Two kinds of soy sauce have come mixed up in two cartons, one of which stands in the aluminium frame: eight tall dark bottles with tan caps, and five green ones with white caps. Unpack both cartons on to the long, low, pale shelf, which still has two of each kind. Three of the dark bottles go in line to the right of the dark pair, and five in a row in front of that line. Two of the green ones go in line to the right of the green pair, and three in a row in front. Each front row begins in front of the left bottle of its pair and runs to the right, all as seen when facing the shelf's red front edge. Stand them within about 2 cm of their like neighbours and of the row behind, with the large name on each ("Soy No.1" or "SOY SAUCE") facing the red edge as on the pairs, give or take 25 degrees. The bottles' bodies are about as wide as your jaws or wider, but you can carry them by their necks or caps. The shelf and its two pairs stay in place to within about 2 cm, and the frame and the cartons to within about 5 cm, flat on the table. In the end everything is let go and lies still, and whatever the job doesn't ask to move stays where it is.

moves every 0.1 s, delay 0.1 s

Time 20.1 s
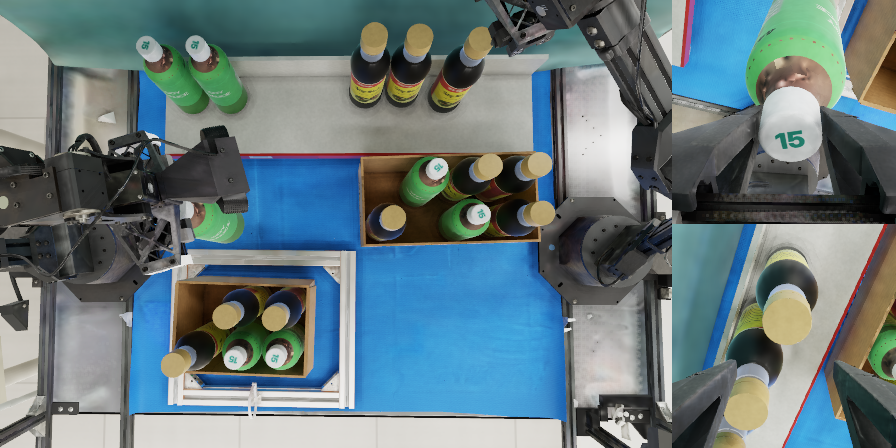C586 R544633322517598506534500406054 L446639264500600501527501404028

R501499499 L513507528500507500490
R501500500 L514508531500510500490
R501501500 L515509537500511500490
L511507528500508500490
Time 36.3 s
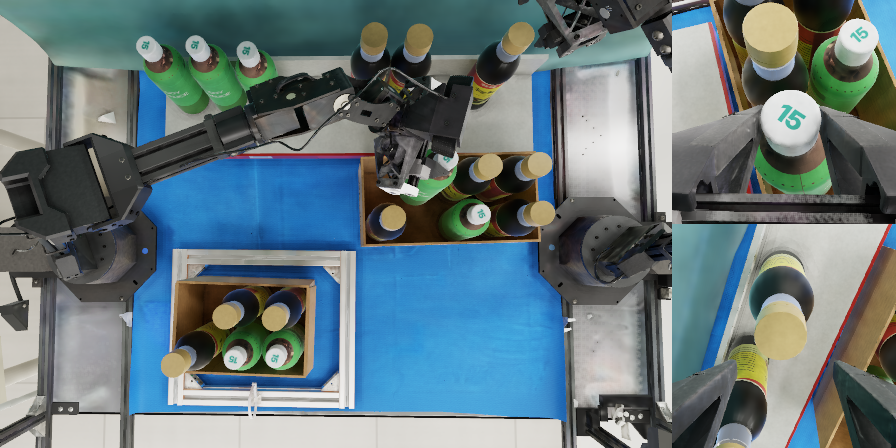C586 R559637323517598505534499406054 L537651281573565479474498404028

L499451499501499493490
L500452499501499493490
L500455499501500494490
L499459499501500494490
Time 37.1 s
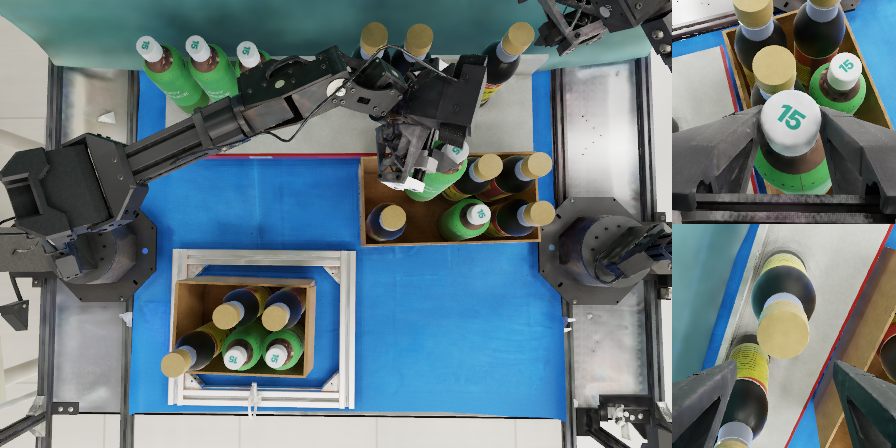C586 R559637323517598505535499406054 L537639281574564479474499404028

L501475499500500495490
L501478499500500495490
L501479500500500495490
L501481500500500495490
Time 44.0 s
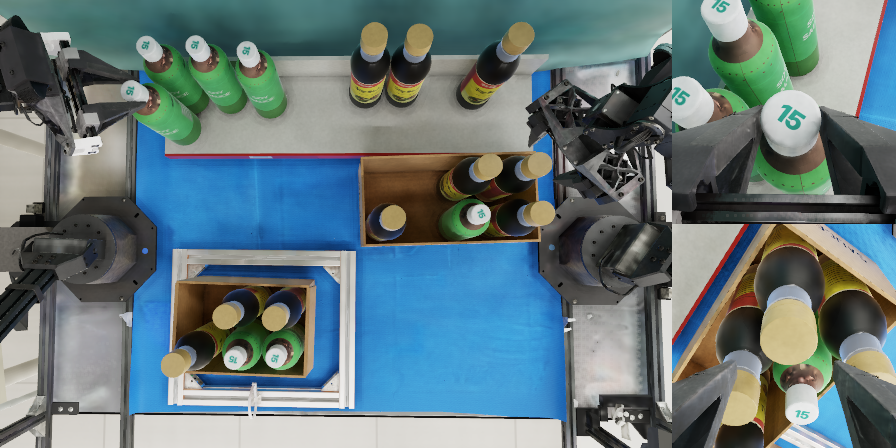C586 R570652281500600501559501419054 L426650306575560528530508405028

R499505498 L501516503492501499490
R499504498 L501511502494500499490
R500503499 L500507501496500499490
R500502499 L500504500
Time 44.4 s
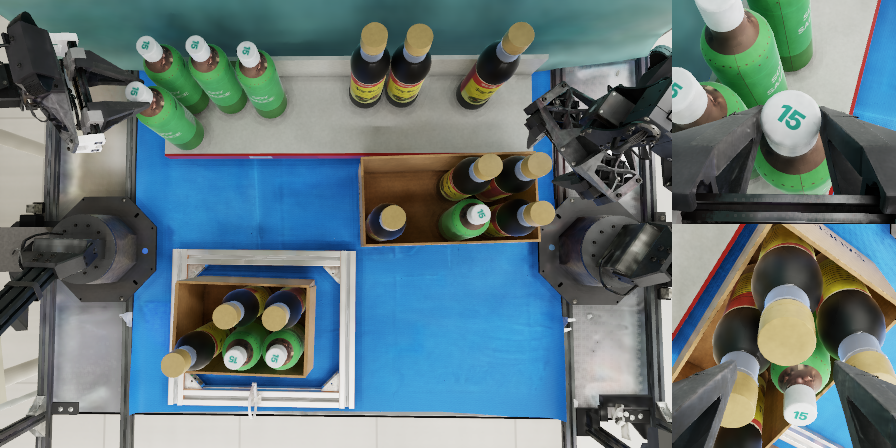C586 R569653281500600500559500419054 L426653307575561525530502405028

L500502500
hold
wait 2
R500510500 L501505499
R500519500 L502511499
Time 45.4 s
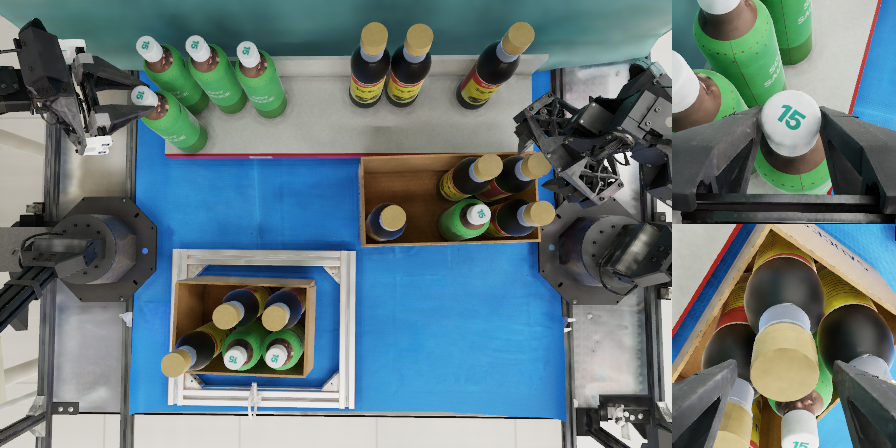C586 R569662280501600499559499419054 L426658307575561525531500405028

R500507501500500500460 L502504499500501501519
R500503500500500500460 L502503499500501501519
R500501500500500500460 L501503498500502501517
R500501500500500500466 L500504498
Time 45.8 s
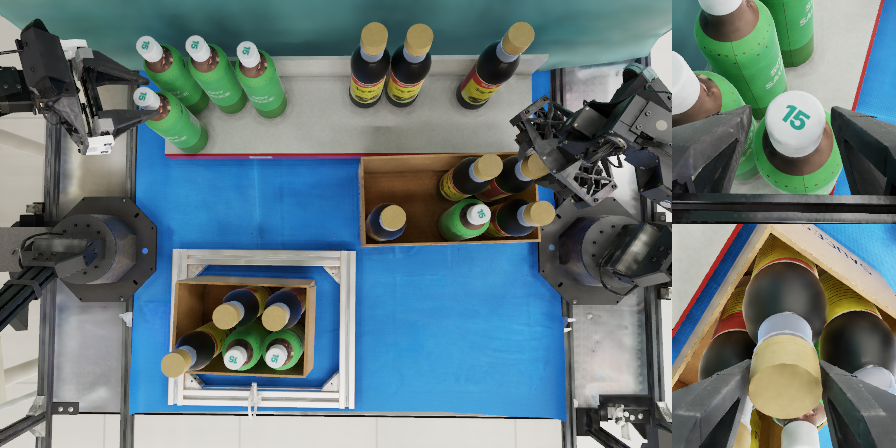C586 R569664280501600499559499419035 L426658308576560525531501405045

R500501500500500500466 L500504497
R500501500500500500466 L500503498
L500503498
R500496500 L500490499
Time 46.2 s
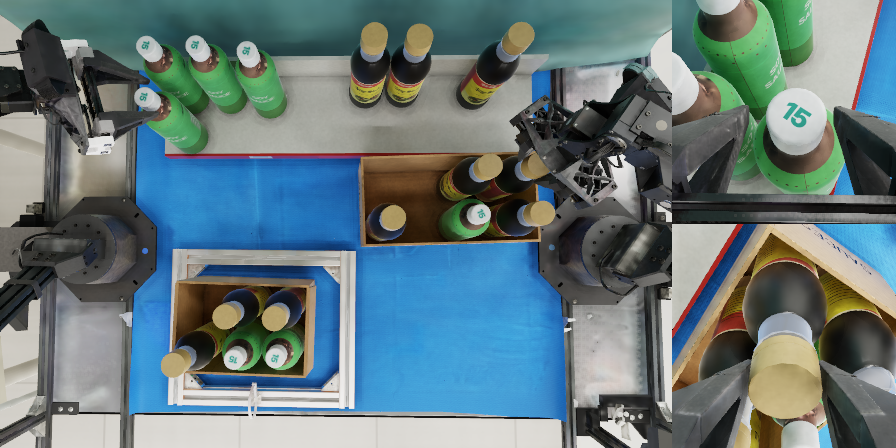C586 R569664280501600499559499419035 L426658307576560525530501405046

R500492500 L500477499
R500478500 L500463500
R500465500 L500456500
R498453502501504502490 L500463501
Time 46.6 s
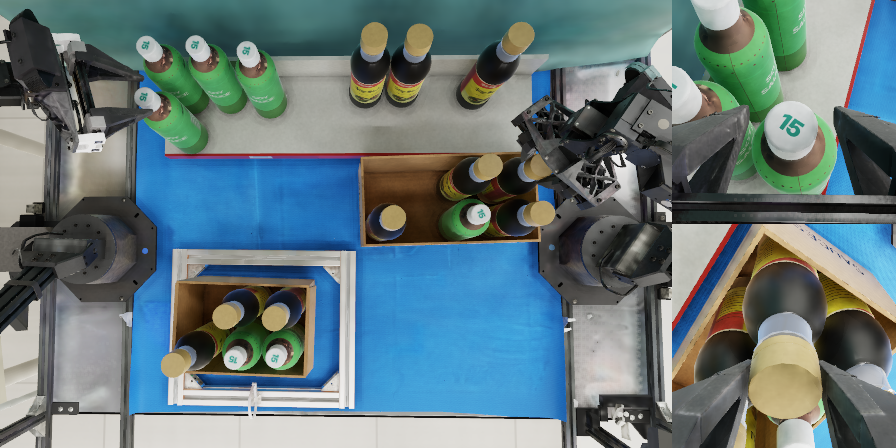C586 R570662280503600498559497419035 L426652307576561523529499404046

R498450503502507502490 L500472501
R498455503502508502490 L500480501
R499455503502508502490 L500486500
R499455502502508502490 L500491501
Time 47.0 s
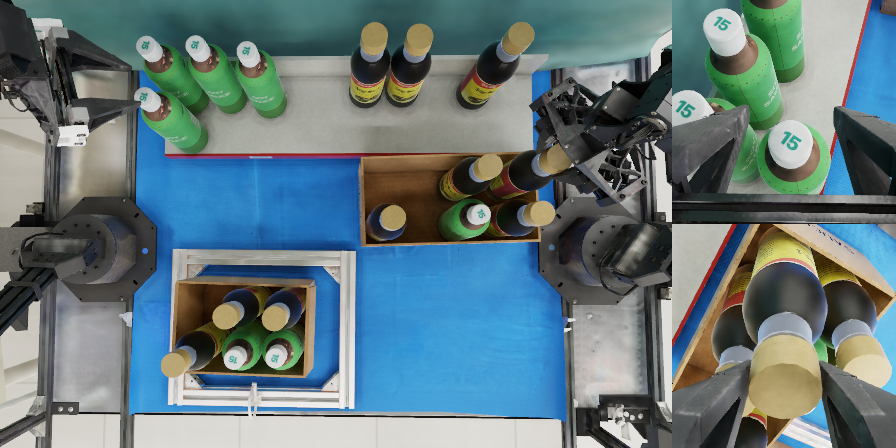C586 R570648280503600498553497415035 L426644307576561522529499404046

R500458502501508502490 L500494501
R500470502501505502490 L500494501
R500474502502505502490 L500495501
R500475502502505502490 L500495501
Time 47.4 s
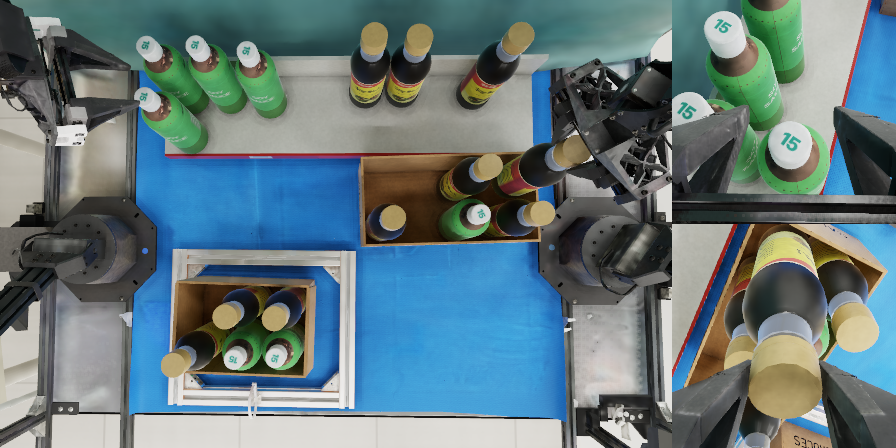C586 R569637280503600498545497411035 L426643307576561523529500404046

R501475502502505502490 L500495501
R501477502502504502490 L500497501
R501480502502503502490
R501482502502503502490
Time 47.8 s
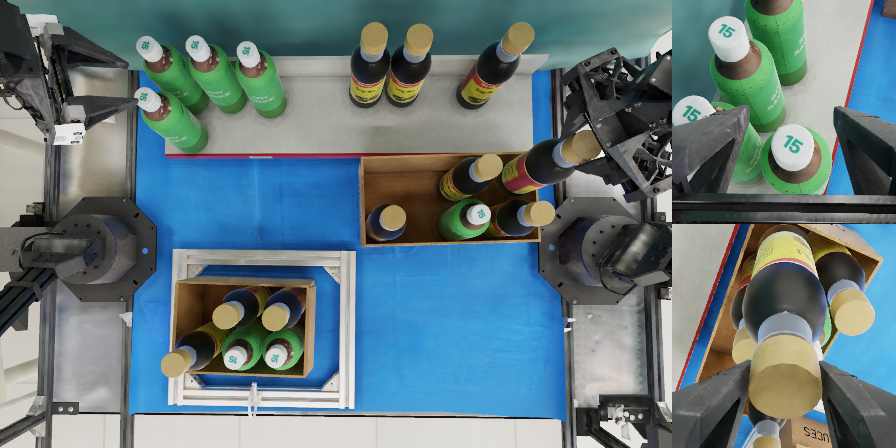C586 R569633280503600498542497409035 L426642307576561523529501404046

R500483502502503502490
R501483502502503502490
R501483502502503502490
R501486501501502502490
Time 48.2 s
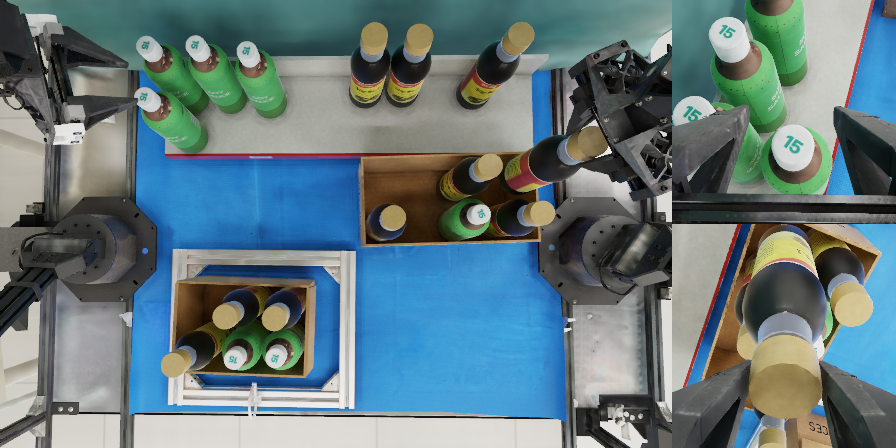C586 R569629280503600498539497408035 L426642307576561523529501404046

R501489501
R502491501
R501492501
R501492502502501502490
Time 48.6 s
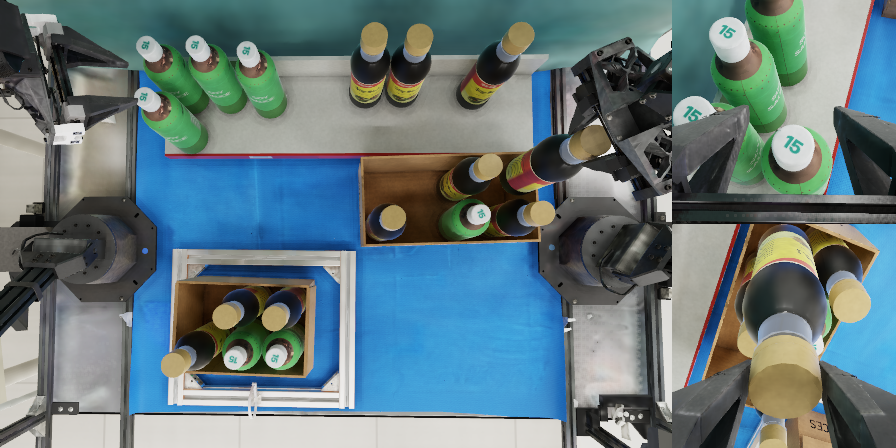C586 R569628280503600498539497408035 L426642307576561523529501404046

R501492502502501502490
R501494501
R502496501
R502497501
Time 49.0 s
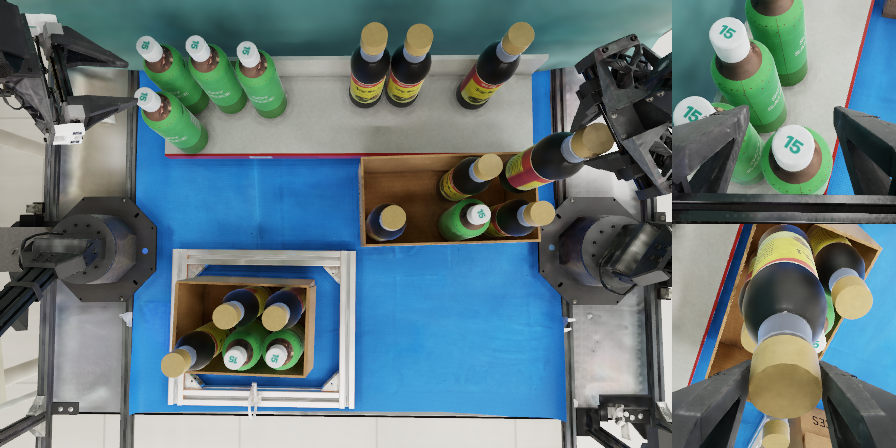C586 R569627280502600499539498408035 L426642307576561523529501404046

R501498501
hold
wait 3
R501499504500502501490 L505500490499501503507
R502498510500504501490 L511500481499503505507
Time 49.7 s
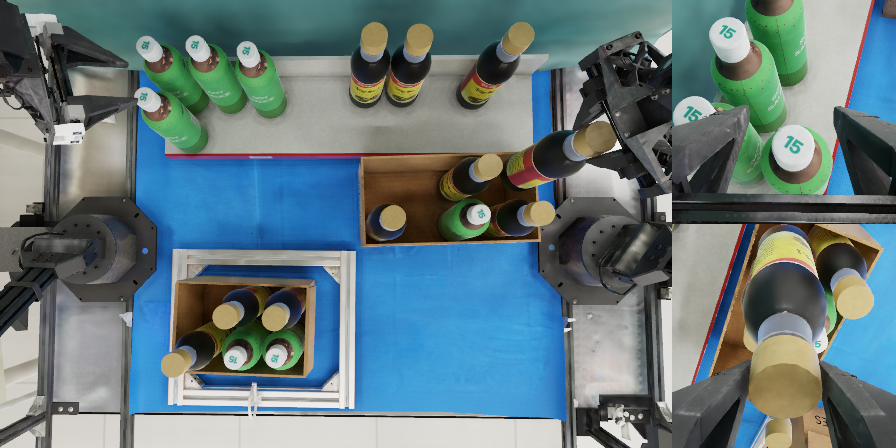C586 R569626281501600499538499407035 L426642307575561523529500404048

R504498517500507500490 L517499470499506507505
R503499521500509500490 L519498465499508508500
R502501518499507499490 L515498471500507507500
R502502519499508499490 L514498471500507506500
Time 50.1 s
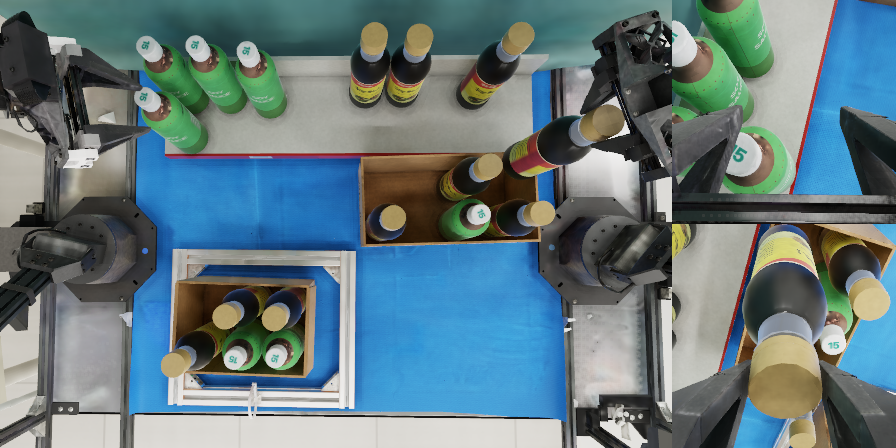C586 R571625287500600500529500404035 L433642295571569516521500402054

R502502521499508499490 L514499468500507507500
R503502523500510500490 L517499464499509507500
R503504523500510500490 L518498462499510506500
R503505523500511500490 L516498463499510506500
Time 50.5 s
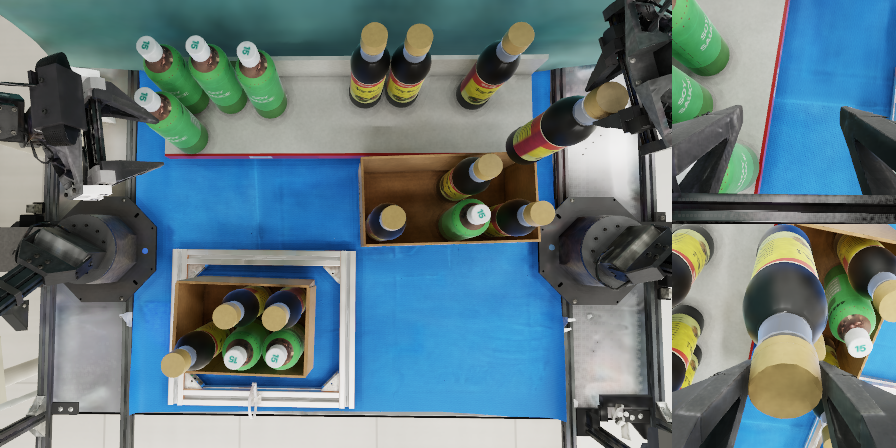C586 R572625292500600499520499402035 L437642284567574509514499401054

R503506524499511500490 L516499463500510506500
R502505518499508499490 L511500474501508504500
R502506517499508500490 L511499474501507503500
R502507518500509500490 L511499472500507504500
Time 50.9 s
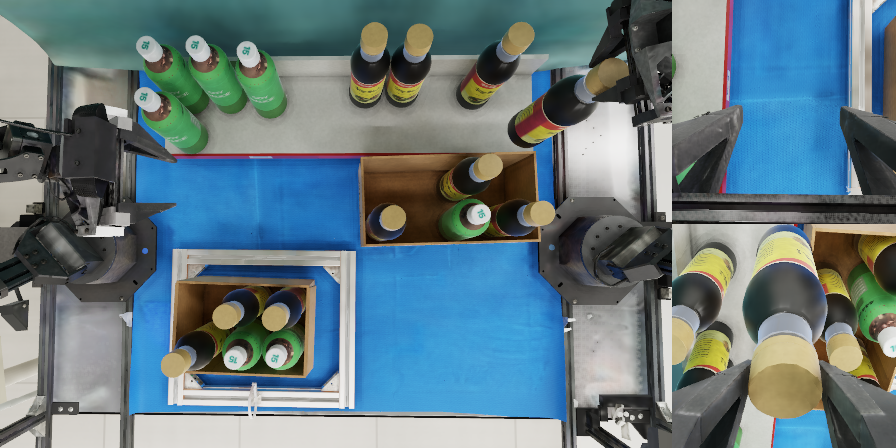C586 R573627300501600499507499400035 L442642271562578500503498400054

R502507520500511500490 L514499463499510504500
R502506516500508500490 L511500473500508503500
R502508516500508500490 L511501475501507503500
R502510518500510500490 L512502472501506504500
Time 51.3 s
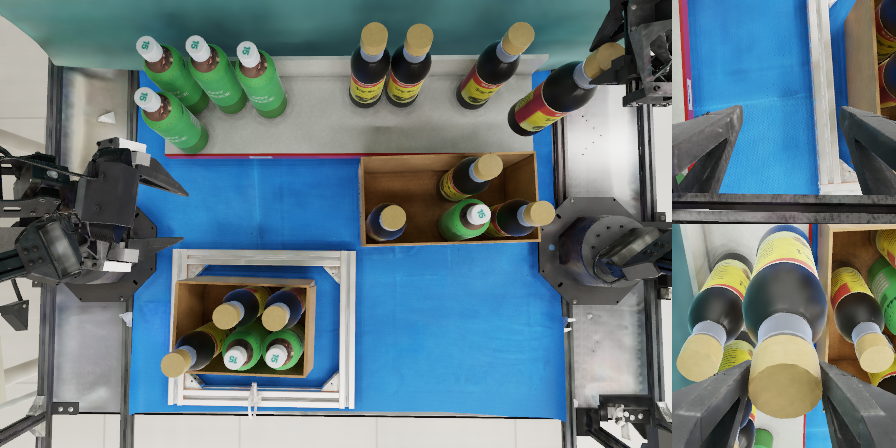C586 R574628305500600499497499400035 L446641260559581493494496400054

R503513521499511500490 L514502463501508504500
R502510516499508500490 L510501472501507503500
R502511515499508500490 L510502474502506502500
R501514516499509500490 L512502473502505502500
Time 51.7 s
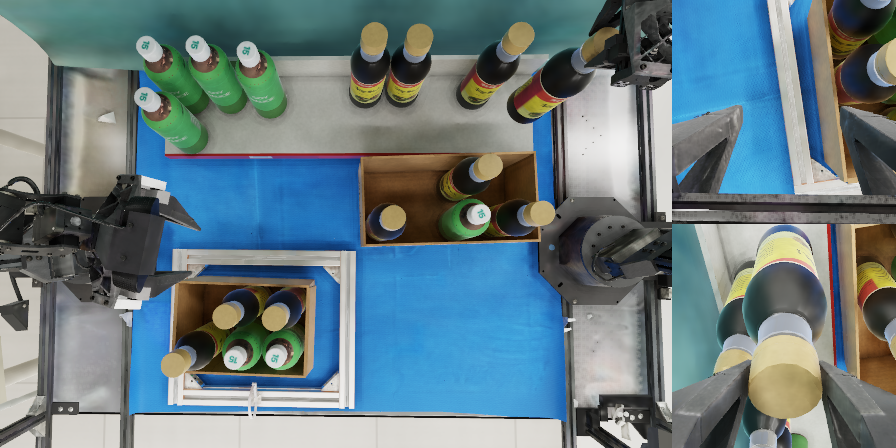C586 R575631311500600499486499401035 L449642249554583488486495401054

R502517518499510500490 L514504463502507503500
R502514512499507499490 L510502474502506502500
R503517511499508499490 L510503476503505501500
R502520511498509499490 L511504476504503501500
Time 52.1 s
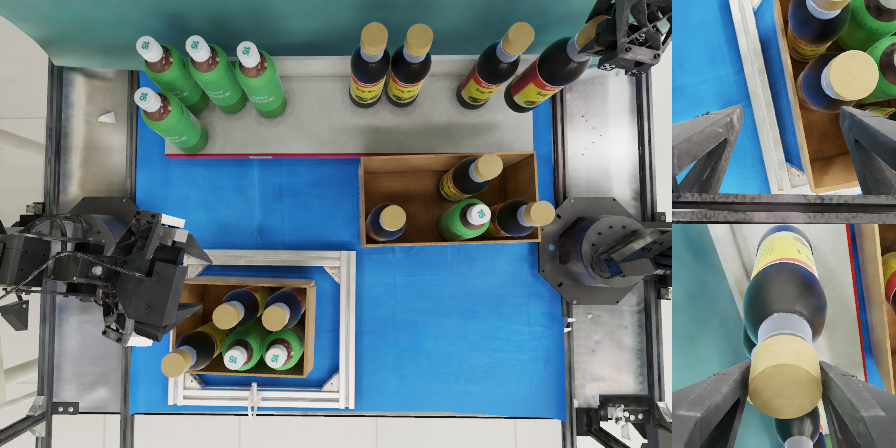C586 R575634316500600500476500403035 L452644238550586486479496402054

R503522513498509499490 L511506470504505501500
R503516508498506499490 L507503481503504500500
R502515507499505500490 L507504487503502500500
R501517506499505500490 L507506490503500500500
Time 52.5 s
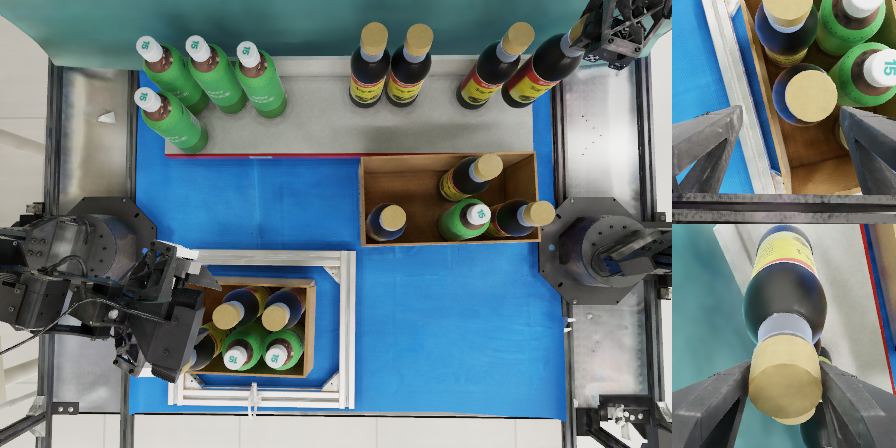C586 R575639320500600500467500406035 L455646230547587486475498403054

R502518507498506499490 L506506486503502500500
R501516506498505499490 L505505488503502499500
R502512503498503499490 L504502493
R502512502499502499490 L504503498
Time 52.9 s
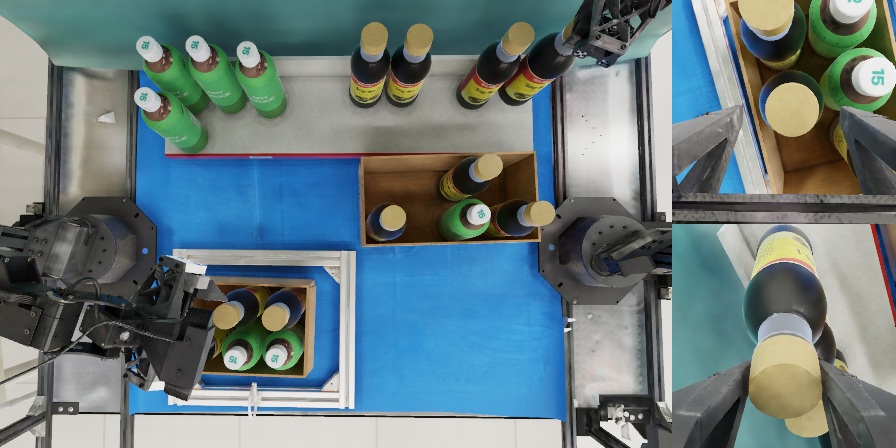C586 R575643322500600500461500408035 L456648225546588487474499403054

R502512502499503500490 L503505501
R502513502499503500490 L502507502
R502513502498503500490 L500511503
R502513502498503499490 L500512502
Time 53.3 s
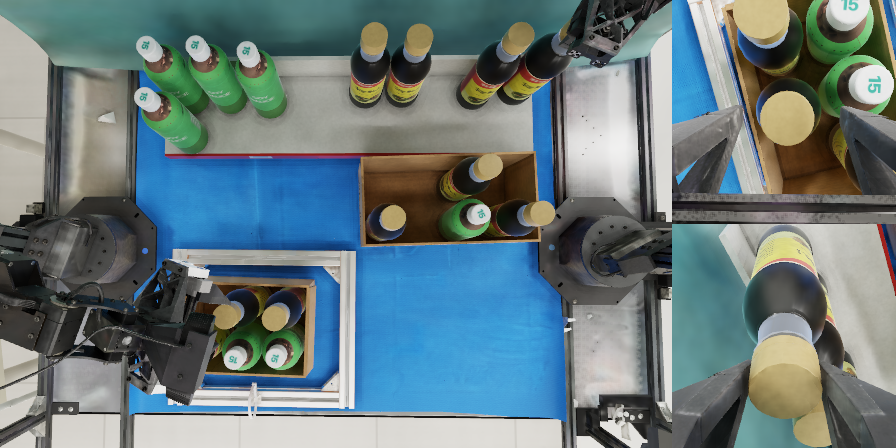C586 R575646323500600500459500409035 L457649224547587487474500403054

R501511501 L500510503
R501508500 L500507503
R501506499 L500505502
R502505498 L500505502
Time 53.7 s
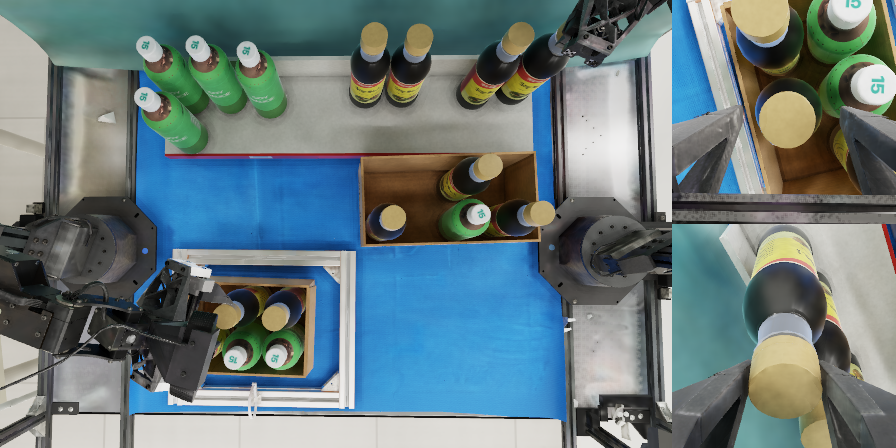C586 R575647324500600500457500410035 L457651224547587487474500403054

R502505498 L499504502
R501505499 L499503502
R501504499 L500502501
R501502499
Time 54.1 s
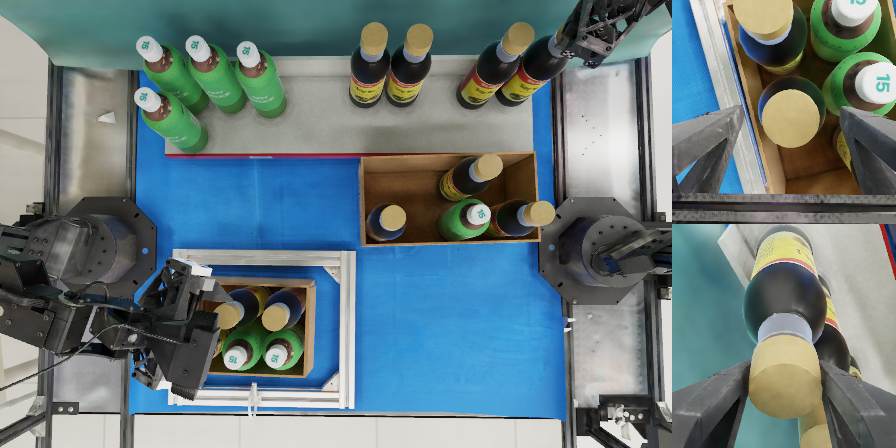C586 R575648324500600499457499410035 L457652225547587488474501403054

hold
hold
hold
R500505500 L499511500
R500511500 L499521501
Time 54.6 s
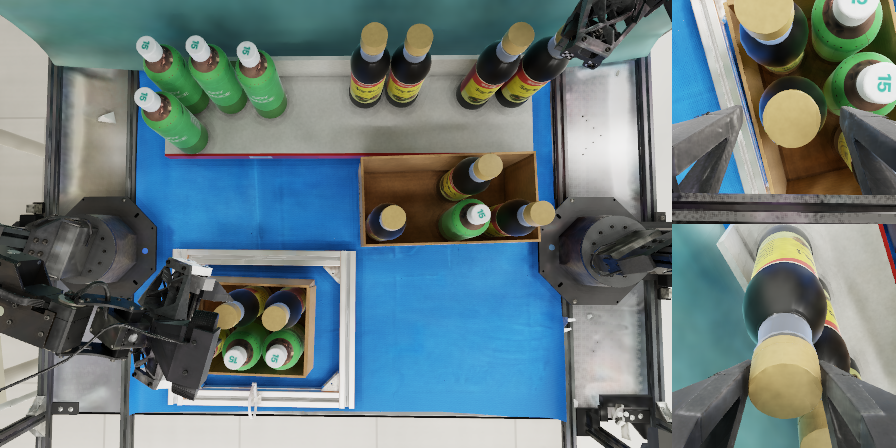C586 R576649323501600498457499410035 L457653225547588488474501403054

R500512500 L500526500
R500511500 L500526500
R500507500 L500520500
R500505500 L500515500
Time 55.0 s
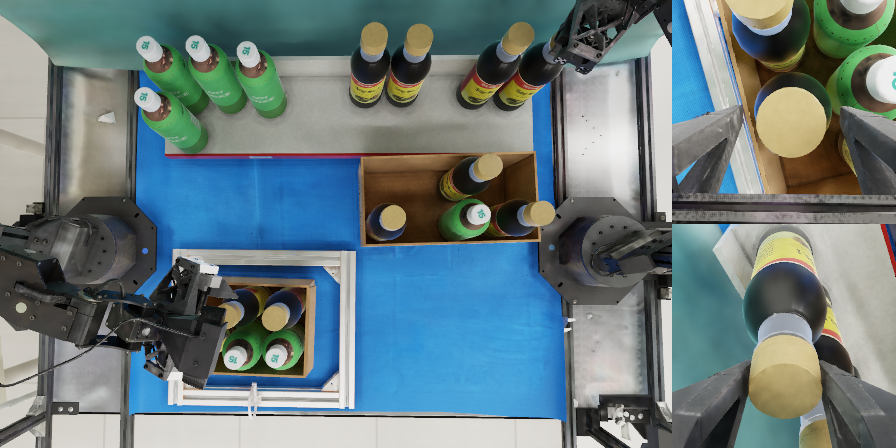C586 R576653323501600498457499410035 L456662225547587488474501403054

R500504500500500500520 L500508500500500500460
R500504500500500500521 L500504500500500501460
R500504500500500500518 L500502500500500501460
R501503499 L500501500500500500466
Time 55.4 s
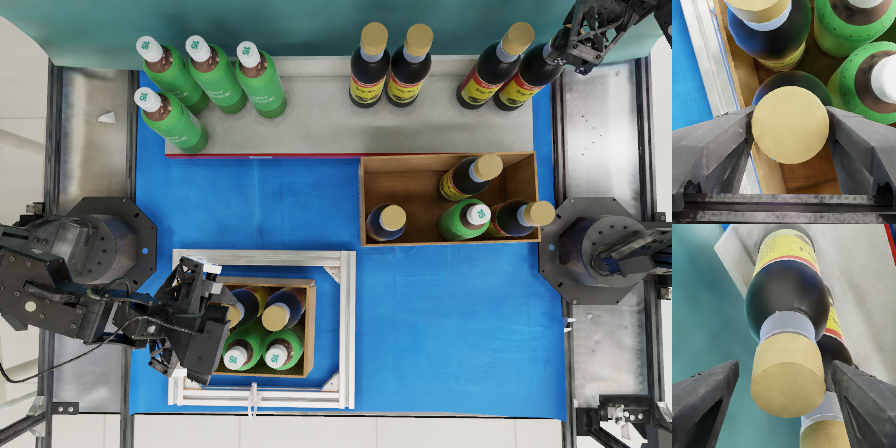C586 R576653324500600500457500410053 L456663225547587488474501403035

R501502499 L500501500500500500466
R501502499 L500501500500500501466
hold
R500489499 L500496501
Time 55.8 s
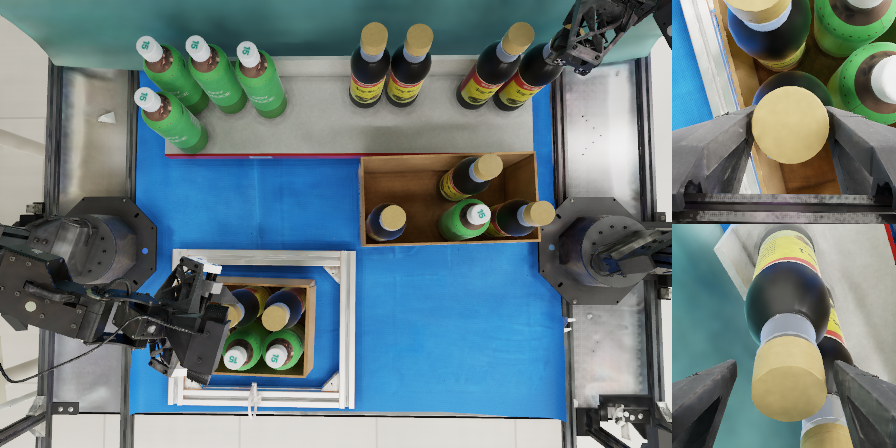C586 R576654324500600499457499410054 L456663225547587488474501403035

R500476499 L500490501
R499462501 L500477500
R499457501 L501464500
R499466502 L504451499499500497490
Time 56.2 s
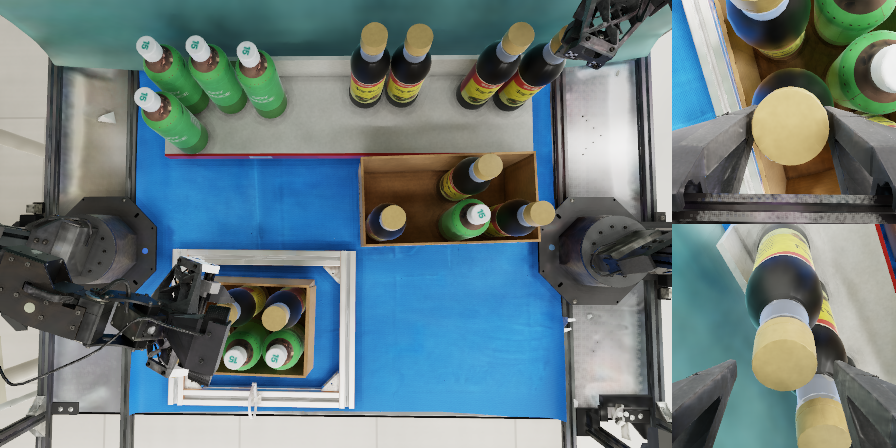C586 R576643323500600499457499410054 L455661225543590490474501403035

R499476502 L505445500498500495490
R499484502 L504449500498500495490
R499491502 L503449500498499495490
R499495503 L503449501499499496490
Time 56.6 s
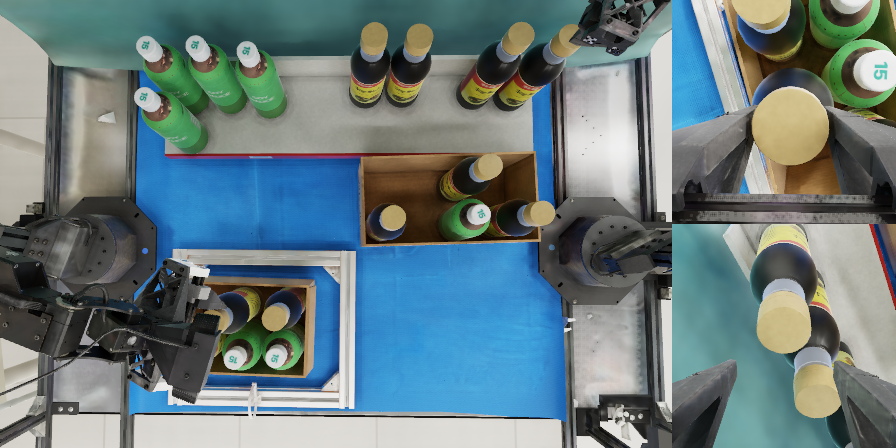C586 R576637323500600499457499410054 L455649225543590489473501404035

R499498503 L503451501499499496490
R499498503 L502464501499500496490
R499499503 L502468500498500495490
R498499503 L502471500498500496490
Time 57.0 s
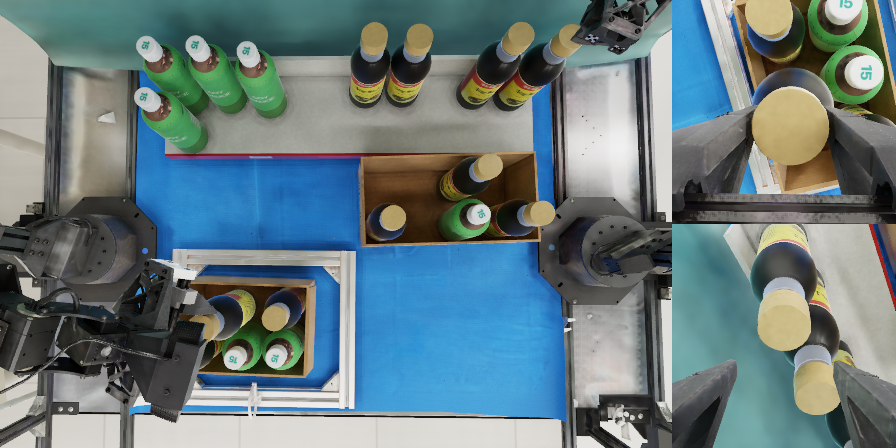C586 R576637323500600499457499410054 L455638225543590489474501404035

R499499502 L503470500499499496490
L502472501499499496490
L502475501499500496490
L502476501498500496490
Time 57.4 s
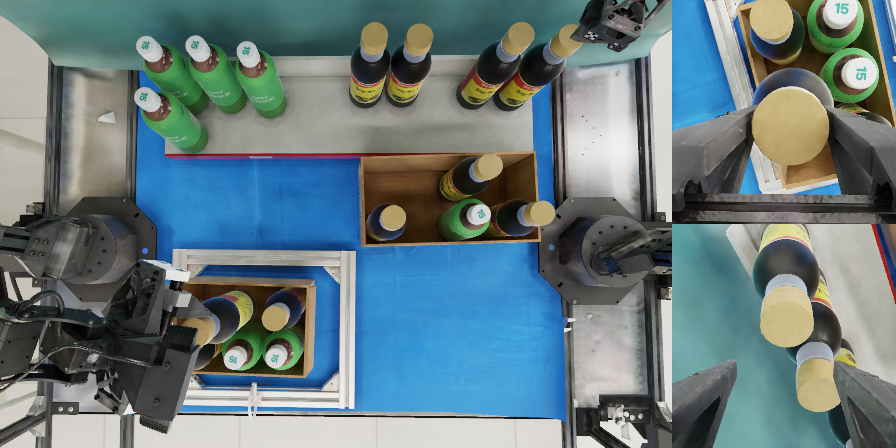C586 R576636323500600499457499410054 L456633225543590489474501404035

L502478500498500496490
L502479501499499496490
L502478501499499495490
L502480501499499495490
